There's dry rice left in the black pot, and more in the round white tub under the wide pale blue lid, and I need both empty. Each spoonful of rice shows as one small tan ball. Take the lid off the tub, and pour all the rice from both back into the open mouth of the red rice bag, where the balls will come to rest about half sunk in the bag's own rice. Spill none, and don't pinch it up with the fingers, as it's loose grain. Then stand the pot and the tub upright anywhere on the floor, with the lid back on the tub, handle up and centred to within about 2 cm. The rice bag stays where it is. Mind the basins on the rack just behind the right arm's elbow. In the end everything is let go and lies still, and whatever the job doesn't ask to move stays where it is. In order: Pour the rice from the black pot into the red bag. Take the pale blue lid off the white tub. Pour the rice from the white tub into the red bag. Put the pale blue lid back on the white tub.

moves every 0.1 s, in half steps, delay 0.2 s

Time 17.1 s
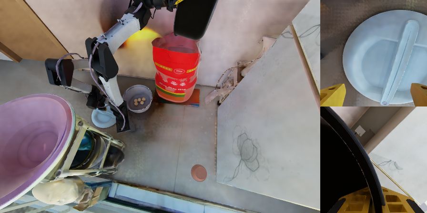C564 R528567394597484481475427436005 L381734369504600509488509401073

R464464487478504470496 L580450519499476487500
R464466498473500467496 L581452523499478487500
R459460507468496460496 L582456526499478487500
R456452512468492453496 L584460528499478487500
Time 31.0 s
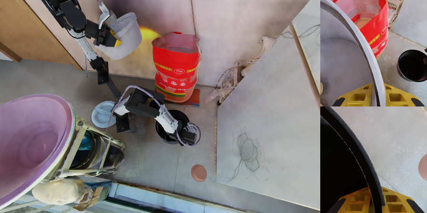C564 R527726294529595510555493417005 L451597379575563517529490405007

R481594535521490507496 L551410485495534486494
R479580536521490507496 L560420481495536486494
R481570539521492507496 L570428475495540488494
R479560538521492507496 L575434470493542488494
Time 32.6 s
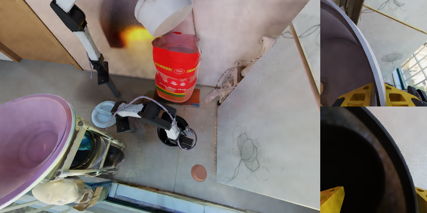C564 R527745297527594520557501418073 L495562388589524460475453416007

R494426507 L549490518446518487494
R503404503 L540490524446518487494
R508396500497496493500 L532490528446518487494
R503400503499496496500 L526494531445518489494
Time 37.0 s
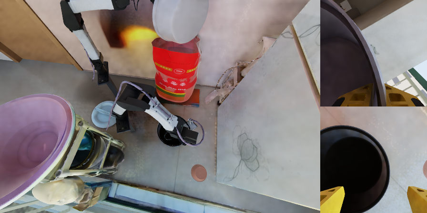C564 R525709298526594521557502418073 L502559405591484461469412464007

L404448473531476507494
L399450476534476506494
L396450479533474508494
L397462482535474510494
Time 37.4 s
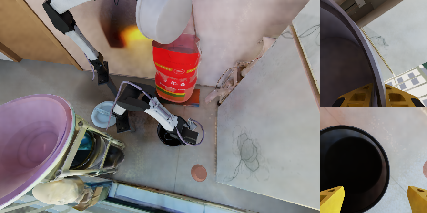C564 R525709298526594521557502418073 L489558399595504468487414451007

L400472487534472512494
L408490490533470518494
L415504496530468520494
L423518502528468521494
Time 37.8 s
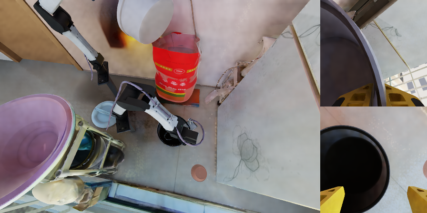C564 R525709298526594521557502418073 L474558392595523478505422438007

L432530509525466522494
L442542511522466522494
L453550509518466521494
L463566510515468522494
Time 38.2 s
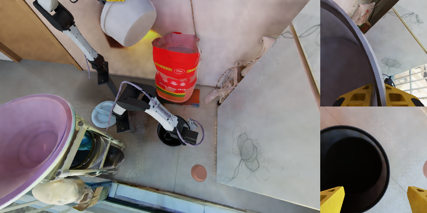C564 R525709298526594521557502418073 L461564387591540491522434428007

L471572510513468522494
L476580507513470522494
L481594502515472524494
L486600499513474524494
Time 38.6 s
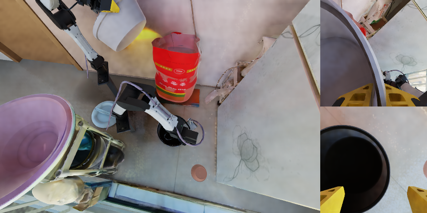C564 R525709298526594521557503418073 L455574386585552503537442428007

L488600499513476522494
L492602500513478522494
L494600501516480520494
L494600501516482520494
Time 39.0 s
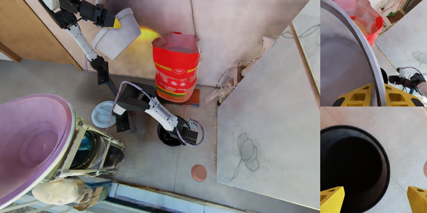C564 R525709298526594521557503418073 L453588383578562512551450430007

L498602501518484521494
L500602502518486519494
L502602500518488519494
L504600499517490516494
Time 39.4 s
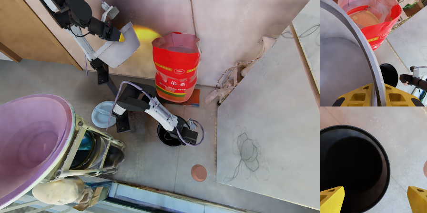C564 R525709298526594521557503418073 L454603382570569519560458432007

L506602499518490519494
L506602501518492519494
L506604501518492521494
L505604503518492521494
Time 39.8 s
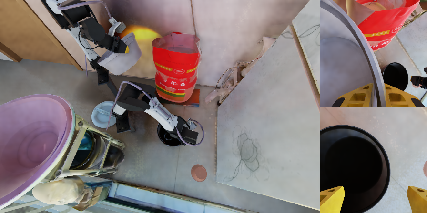C564 R525709298526594521557503418073 L456617380563573525566465434007

L506604508518492521494
L506606510518492521494
L504606511518492521494
L501604513518492521494
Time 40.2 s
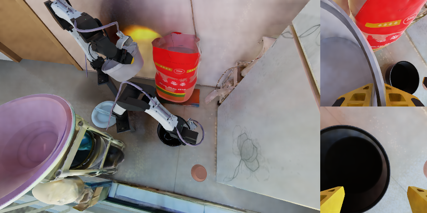C564 R525709298526594521557503418073 L460631377557577529571472435007

L501606515518492521494
L498606516518492521494
L496606516518492521494
L494606517518492521494
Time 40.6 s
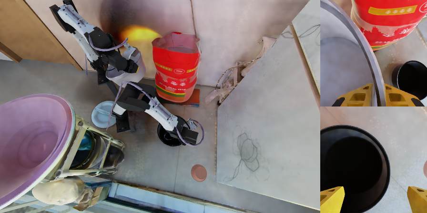C564 R525709298526594521557503418073 L463646376550580533575479438007

L492606517518492521494
L490604518518492521494
L489604520517492523494
L487604522517490523494
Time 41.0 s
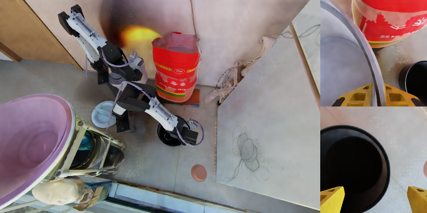C564 R525709298526594521557503418073 L466660374543582537579486440007

L484604523519490523494
L485604521517492523494
L485602519518492521494
L487596520516492520494
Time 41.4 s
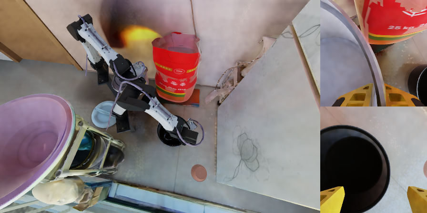C564 R525709298526594521557503418073 L467676374535584542582494443007

L488594518516492520494
L494590515512492519494
L499586512512492517494
L497586514512494519494
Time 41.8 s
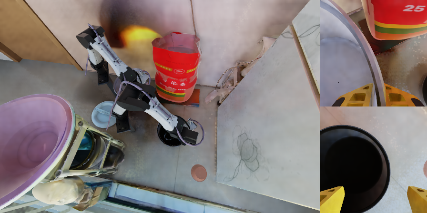C564 R525709298526594521557503418073 L468692374526585547585503447007

L494588515512494519494
L492588515512494519494
L490588516512494519494
L490590516512494519494
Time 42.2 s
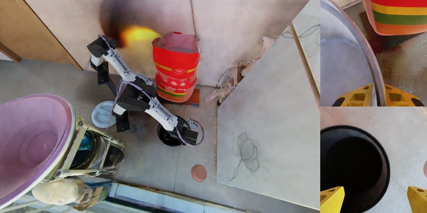C564 R525709298526594521557503418073 L470707373518585549586511451007

L490588516512496517494
L488590518510496517494
L485590519510496517494
L483588521510496517494
